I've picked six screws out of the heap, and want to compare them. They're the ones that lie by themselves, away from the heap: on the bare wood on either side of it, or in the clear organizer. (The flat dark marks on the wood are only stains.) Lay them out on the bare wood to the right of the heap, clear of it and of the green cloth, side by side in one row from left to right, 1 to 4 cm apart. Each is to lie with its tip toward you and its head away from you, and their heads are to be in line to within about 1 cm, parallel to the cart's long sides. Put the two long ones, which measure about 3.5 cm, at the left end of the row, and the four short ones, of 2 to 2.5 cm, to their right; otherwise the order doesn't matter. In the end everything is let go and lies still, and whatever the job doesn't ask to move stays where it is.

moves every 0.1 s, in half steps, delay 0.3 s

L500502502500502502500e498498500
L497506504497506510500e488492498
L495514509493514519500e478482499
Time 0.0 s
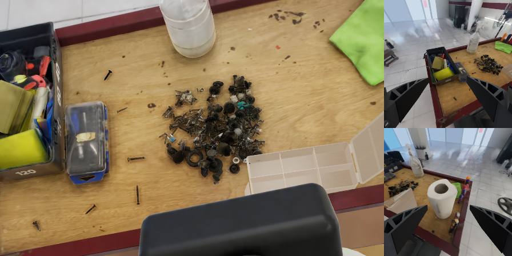C565 R589663331459558570586498551089e601631209 L386660302518558579597501477090e416664198

L494522513490522529500e466472497
L493530517487528536500e458464498
L495536520484534542500e451456501
L497542522481542546500e445448506
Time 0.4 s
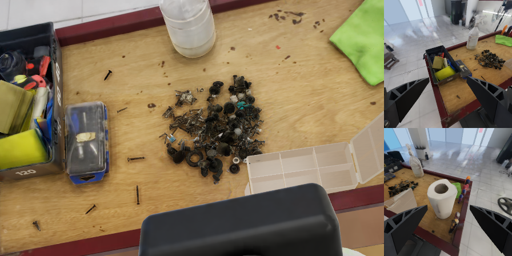C565 R589663331459558570586498551089e601631209 L385662303518562577595510470090e413661198

L501548522481550550500e440442512
L505554521478558551500e439438518
L510560518477564549500e438436525
L514564516475568547500e439434534
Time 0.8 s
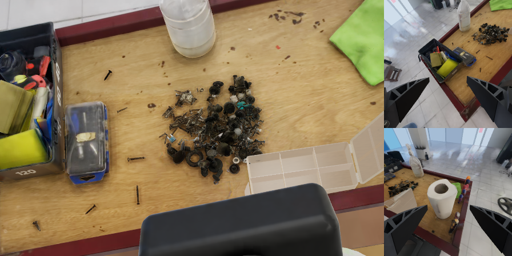C565 R589663331459558570586498551089e601631209 L384669307515574565576534444090e403653199

L519568509475572545500e444434540
L522570501474574541500e449438545
L523574493473576534500e452442552
L524572487471574530500e458446557
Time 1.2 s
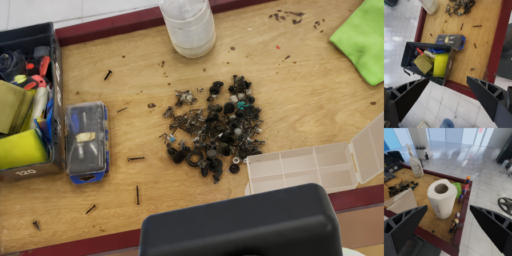C565 R589663331459558570586498551089e601631209 L386680311512588546527542413090e391640205

L523568479472570526500e463452557
L522562475473568522500e472458557
L518558472473562516500e476466555
L516550474478552513500e481472548
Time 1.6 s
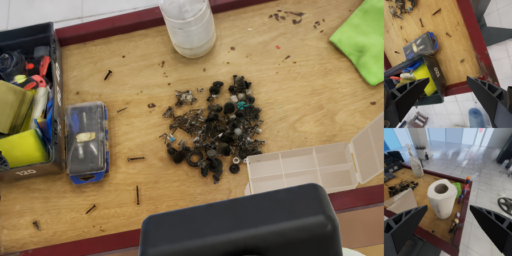C565 R589663331459558570586498551089e601631209 L390694310508597524469525408090e382629215

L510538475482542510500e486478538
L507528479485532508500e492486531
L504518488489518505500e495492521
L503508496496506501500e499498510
